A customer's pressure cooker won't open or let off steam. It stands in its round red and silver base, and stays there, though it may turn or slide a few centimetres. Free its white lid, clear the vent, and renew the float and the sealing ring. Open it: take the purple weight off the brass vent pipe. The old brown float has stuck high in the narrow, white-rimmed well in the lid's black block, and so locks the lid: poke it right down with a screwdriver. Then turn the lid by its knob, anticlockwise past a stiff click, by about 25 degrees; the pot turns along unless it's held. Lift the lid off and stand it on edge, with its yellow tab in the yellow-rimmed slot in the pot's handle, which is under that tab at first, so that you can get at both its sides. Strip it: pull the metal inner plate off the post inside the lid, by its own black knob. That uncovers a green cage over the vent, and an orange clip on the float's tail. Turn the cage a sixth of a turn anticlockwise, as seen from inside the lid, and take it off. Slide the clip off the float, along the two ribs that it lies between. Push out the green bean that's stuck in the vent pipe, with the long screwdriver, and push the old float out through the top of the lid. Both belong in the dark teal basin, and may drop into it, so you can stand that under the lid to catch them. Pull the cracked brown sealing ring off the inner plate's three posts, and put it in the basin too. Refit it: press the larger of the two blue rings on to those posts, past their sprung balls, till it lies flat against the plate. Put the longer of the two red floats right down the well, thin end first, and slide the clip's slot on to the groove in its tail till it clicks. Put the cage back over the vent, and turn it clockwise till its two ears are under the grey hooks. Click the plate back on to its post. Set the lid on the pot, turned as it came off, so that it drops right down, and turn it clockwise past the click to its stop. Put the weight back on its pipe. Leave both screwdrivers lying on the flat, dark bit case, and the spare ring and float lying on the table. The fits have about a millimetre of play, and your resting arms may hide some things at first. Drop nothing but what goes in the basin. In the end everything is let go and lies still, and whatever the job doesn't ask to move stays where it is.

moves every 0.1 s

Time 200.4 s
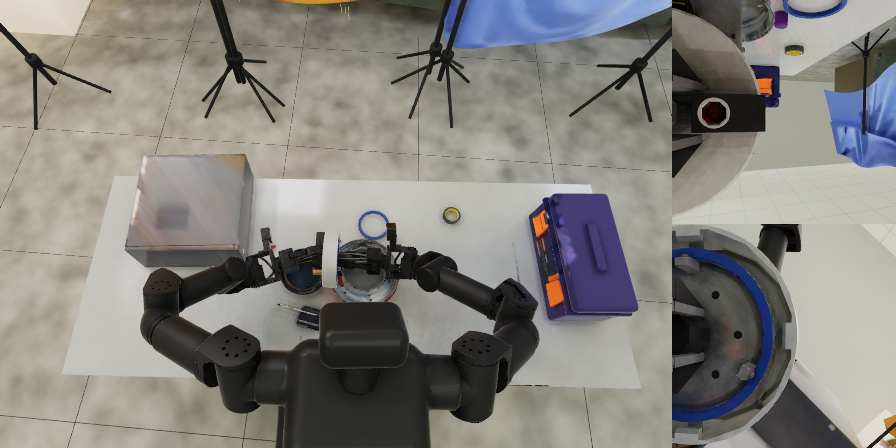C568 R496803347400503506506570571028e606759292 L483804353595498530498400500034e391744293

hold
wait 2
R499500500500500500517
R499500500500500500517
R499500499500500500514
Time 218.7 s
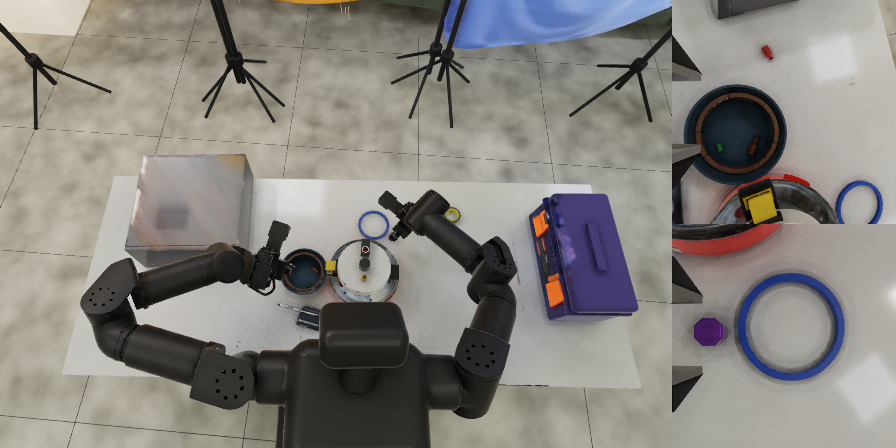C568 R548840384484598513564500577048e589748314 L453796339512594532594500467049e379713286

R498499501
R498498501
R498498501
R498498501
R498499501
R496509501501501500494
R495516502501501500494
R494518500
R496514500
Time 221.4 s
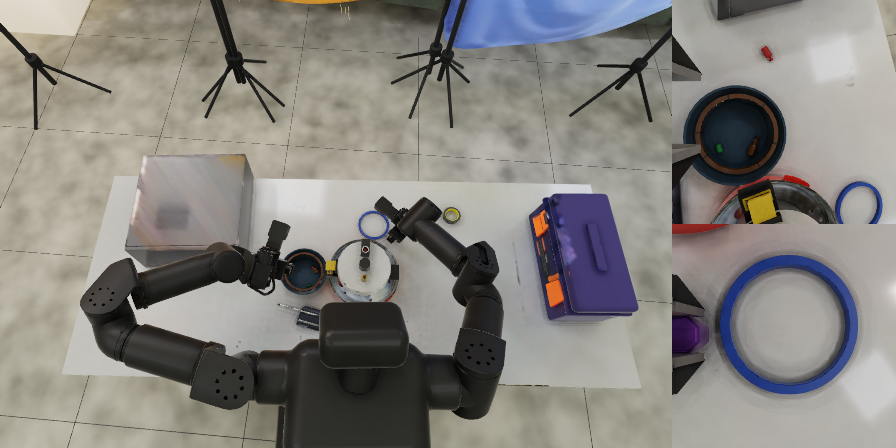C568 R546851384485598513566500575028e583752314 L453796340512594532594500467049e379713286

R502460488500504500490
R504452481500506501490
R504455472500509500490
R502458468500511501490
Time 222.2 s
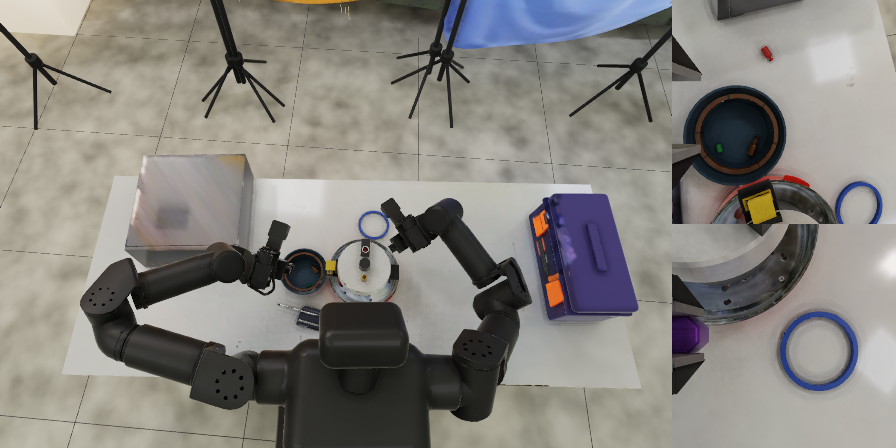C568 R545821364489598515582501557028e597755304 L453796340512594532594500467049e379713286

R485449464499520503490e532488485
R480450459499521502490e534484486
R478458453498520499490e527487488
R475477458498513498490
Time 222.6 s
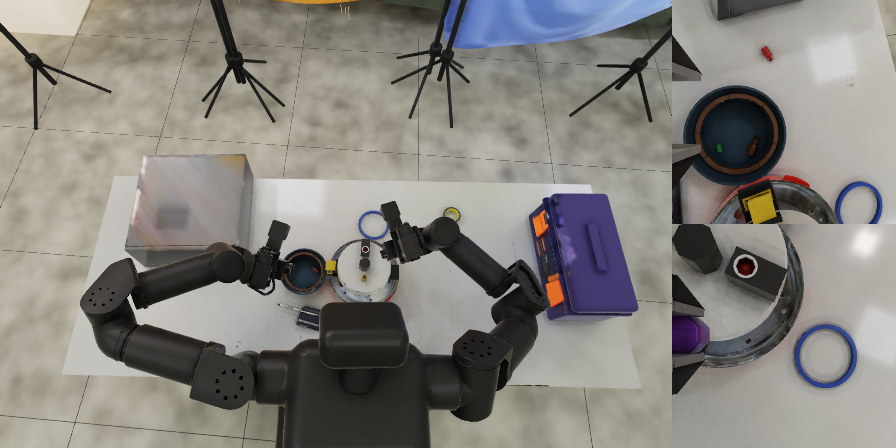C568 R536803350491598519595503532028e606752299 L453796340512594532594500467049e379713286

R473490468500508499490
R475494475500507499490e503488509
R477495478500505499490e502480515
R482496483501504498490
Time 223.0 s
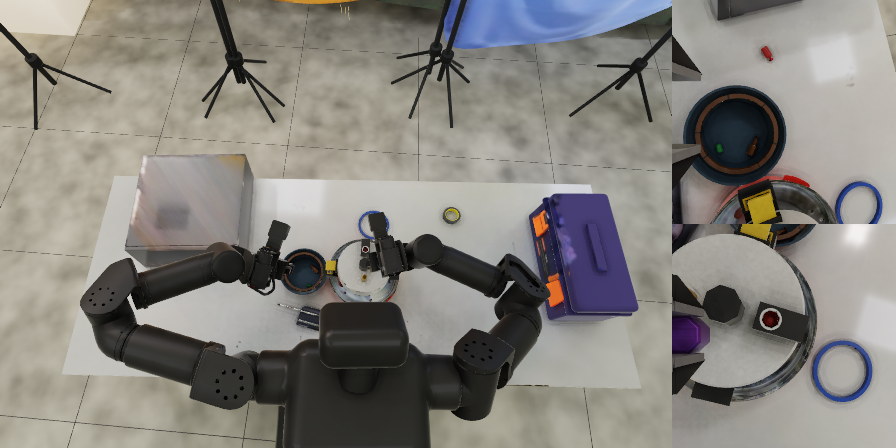C568 R526801342493598519598502522028e606749301 L453796340512594532594500467049e379713286

R484497484501503498490
R486498487501502499490e495486514
R489498490501502499490
R493498494
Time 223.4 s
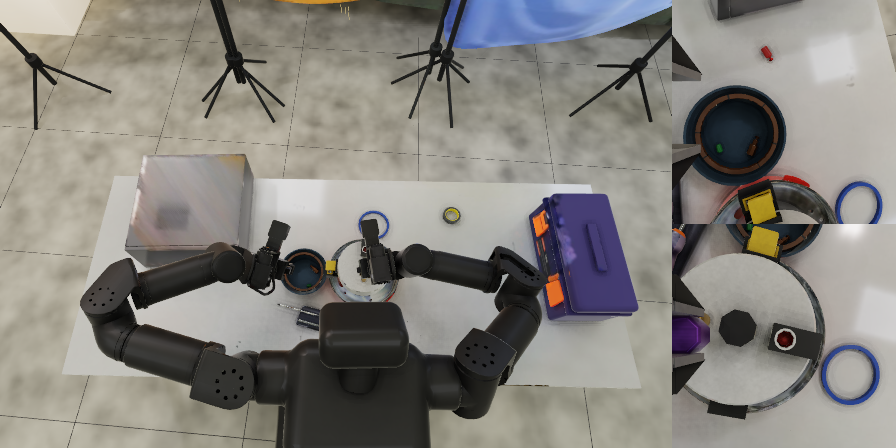C568 R520800336497598520599500516028e605744307 L453796340512594532594500467049e379713286

R494502495e497490508
R496505497e499487509
R498506497500501499490
R498506497
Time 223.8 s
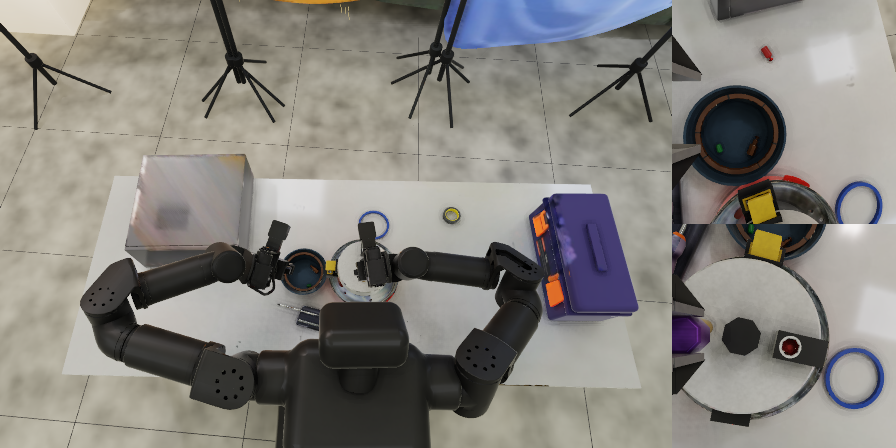C568 R518802335497598520599500516028e604741309 L453796340512594532594500467049e379713286

R497506496e497491507
R497506496e497487509
R499502499
hold
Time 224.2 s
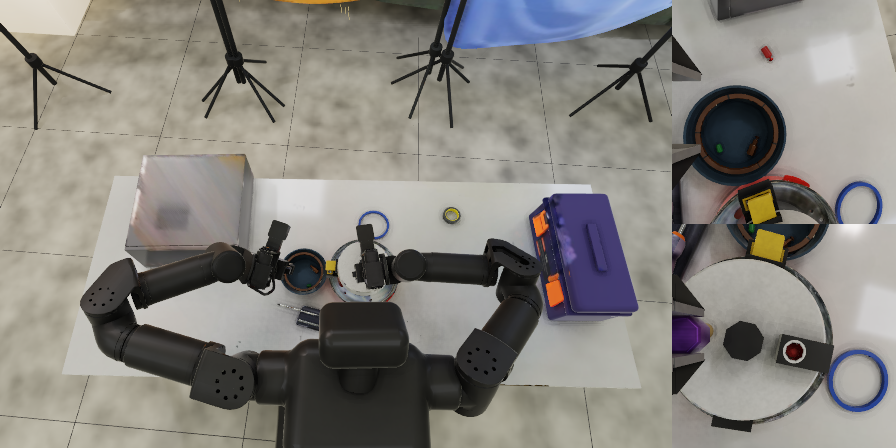C568 R518804335497598520599499515028e603739311 L453796340512594532594500467049e379713286

hold
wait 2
R498502498
R496505497501501500490
R496506498
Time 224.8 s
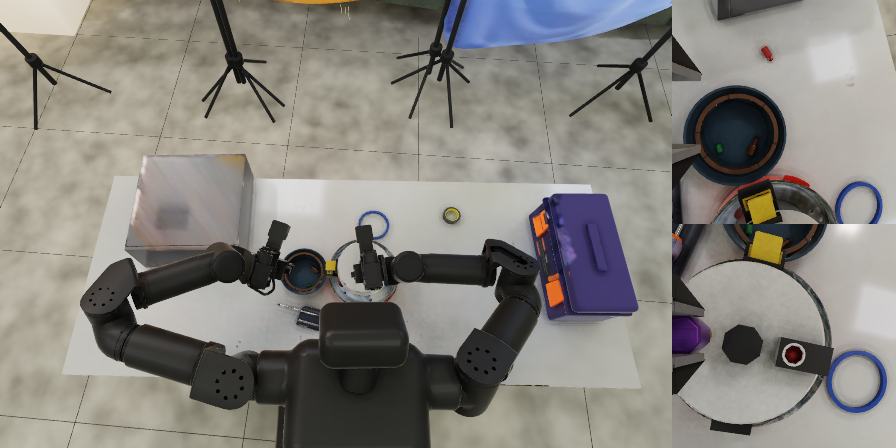C568 R516804334497598521599500514028e602739312 L453796340512594532594500467049e379713286

R498507497e497488508
R500508499e498484510
R503507502
R502507500
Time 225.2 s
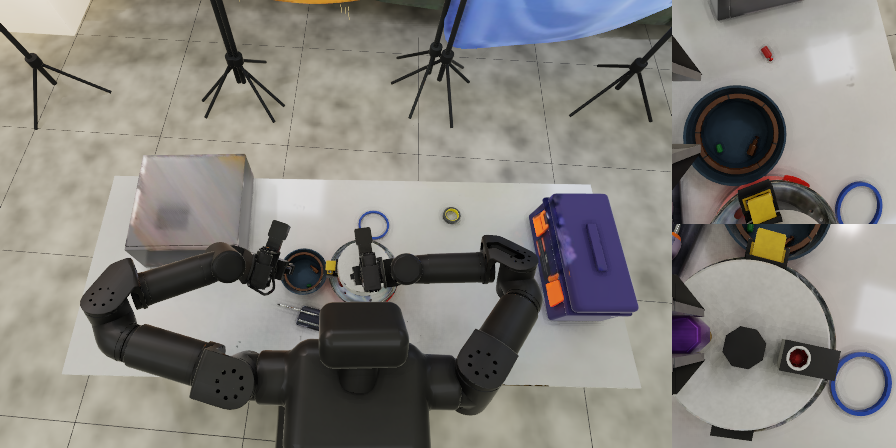C568 R516807334498598521599499514028e601736314 L453796340512594532594500467049e379713286

R500508499
R499509499e496492506
R499509500e496489507
R500507500
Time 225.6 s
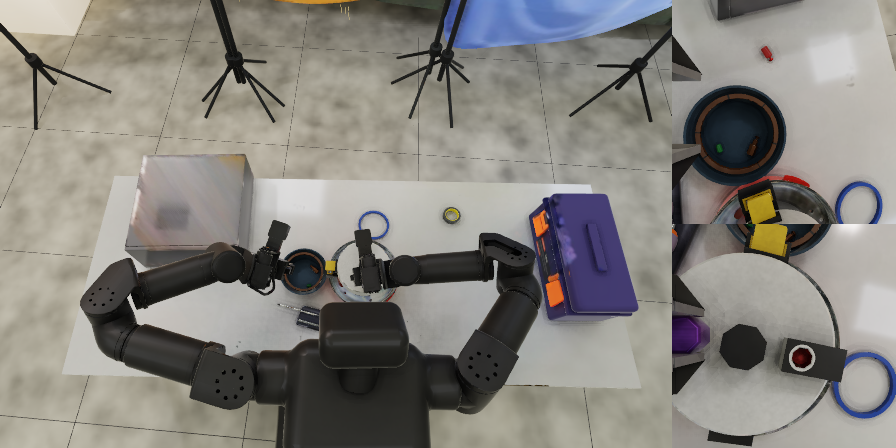C568 R516810334498598521599499514028e600734315 L453796340512594532594500467049e379713286

R500505500
R500502499
Re498496502
Re498496502
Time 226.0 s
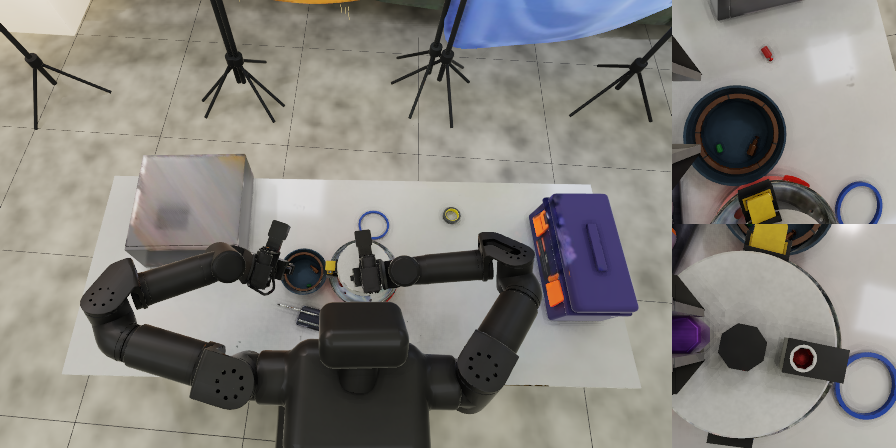C568 R516811334498598521599499514028e600733316 L453796340512594532594500467049e379713286

hold
hold
hold
R500500500500500500515
R500500500500500500515
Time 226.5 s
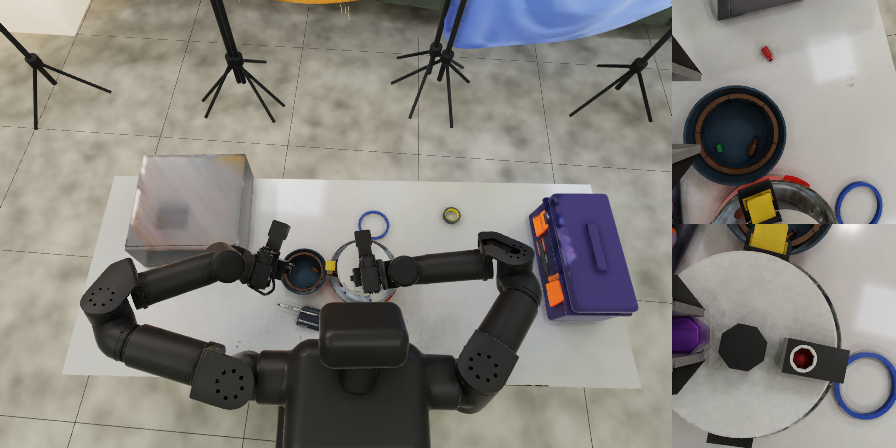C568 R516811334498598521599499514033e600733316 L453796340512594532594500467049e379713286

R500500500500500500512
hold
hold
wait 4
R507482500500498500500
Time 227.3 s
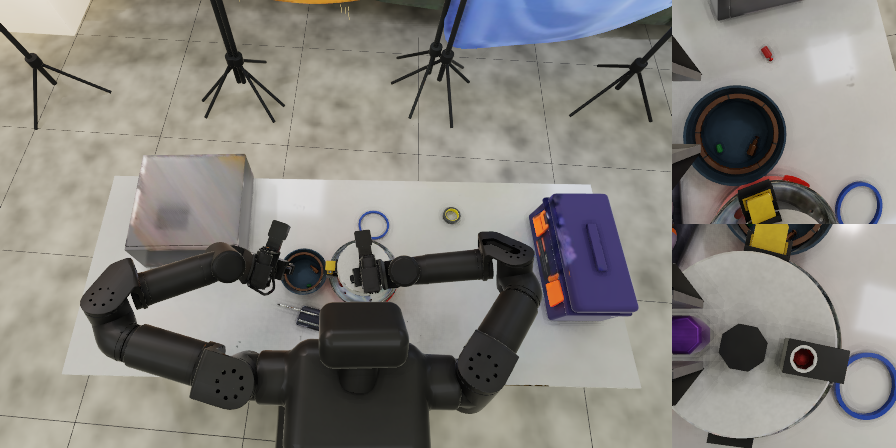C568 R517810333498598520599499515041e601732315 L453796340512594532594500467049e379713286

R513463500500497500500
R524468504501495500500
R532483504501493500500
R537492502500494500500
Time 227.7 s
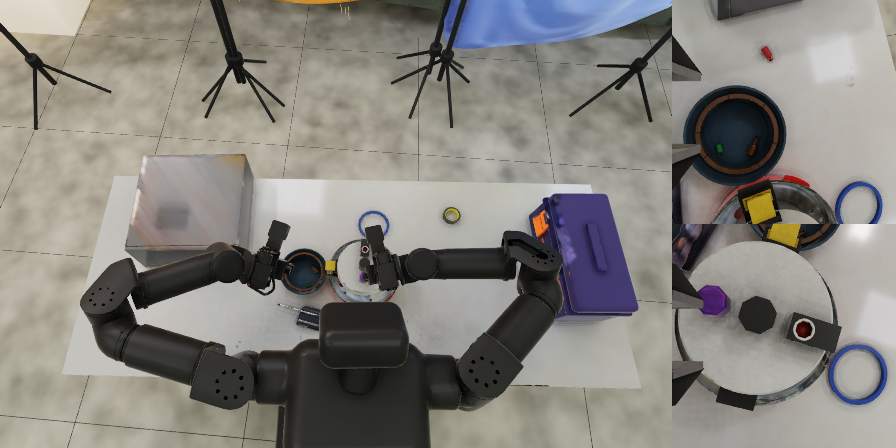C568 R527801333496598520597500524041e610724311 L453796340512594532594500467049e379713286

R527495502500496500500
R522496502501497500500e516485488
R520496501501496500500e514486488
R521496501501496499500
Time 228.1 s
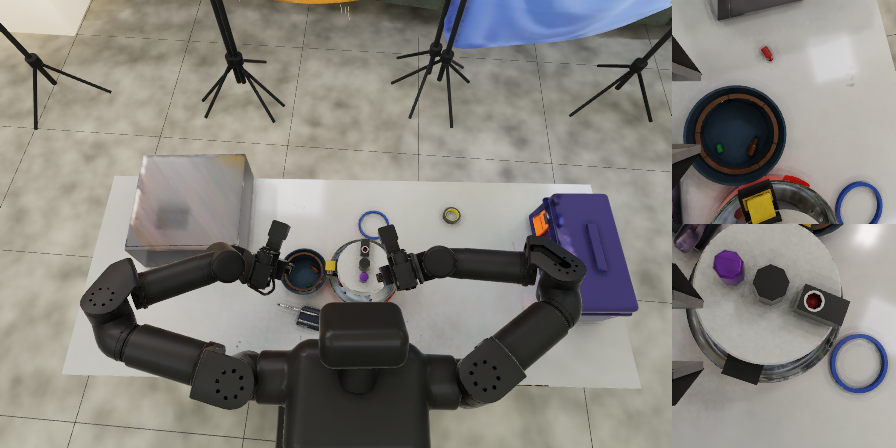C568 R535799333494598520595500530041e617719305 L453796340512594532594500467049e379713286

R516497501
R513498501500498500500
R511498501
R510498501500499499500
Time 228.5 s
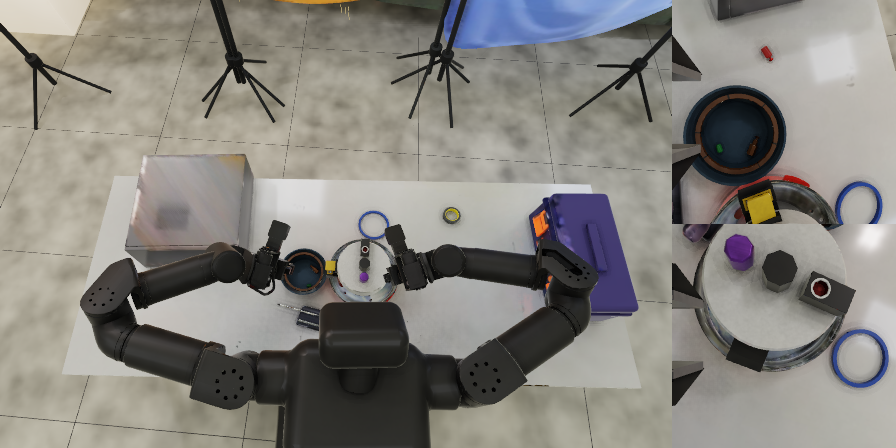C568 R540798333493598520594500533041e620717301 L453796340512594532594500467049e379713286

R509499501
R508499501500499500500
R509499501500498500500
R507499501
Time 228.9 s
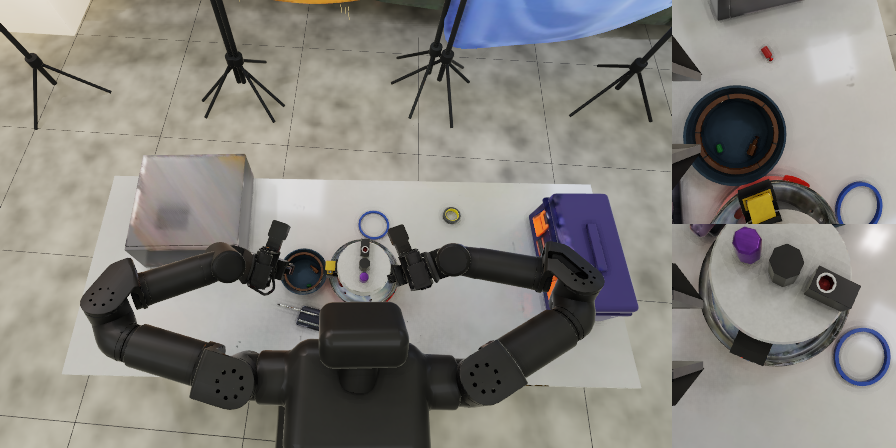C568 R543798332493598519594500535041e622716299 L453796340512594532594500467049e379713286

R504500502
R502500501
R502500501
R502500501
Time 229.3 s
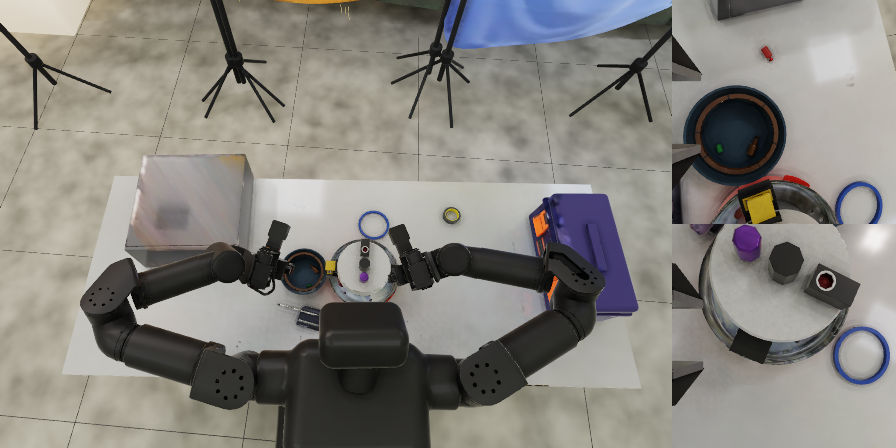C568 R543797332493598519594500535041e622716299 L453796340512594532594500467049e379713286

R502501501
R502501501
hold
hold
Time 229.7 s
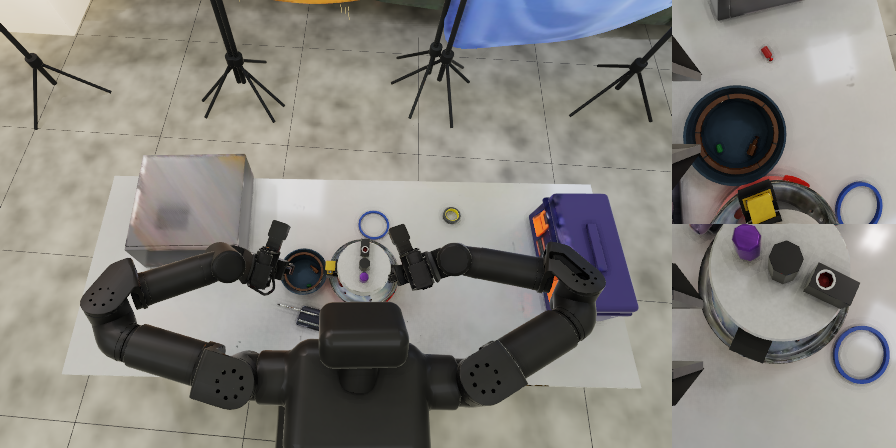C568 R543798333493598519594499535041e622716299 L453796340512594532594500467049e379713286

hold
hold
hold
hold
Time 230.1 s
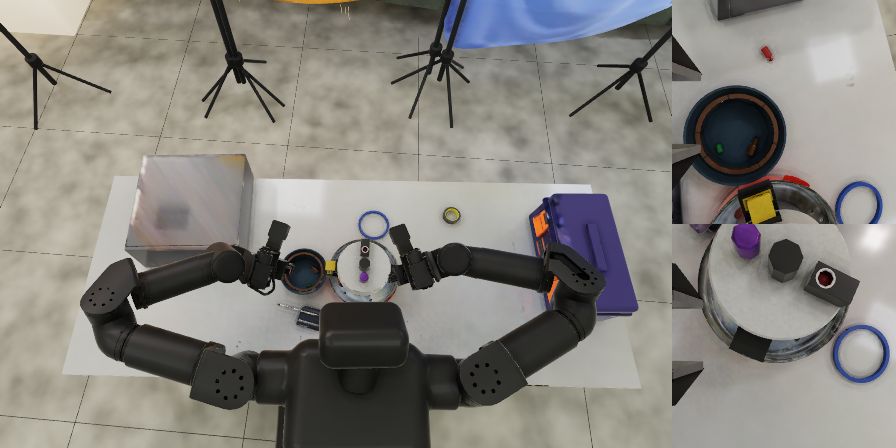C568 R543798333493598520594499535041e622716299 L453796340512594532594500467049e379713286

done
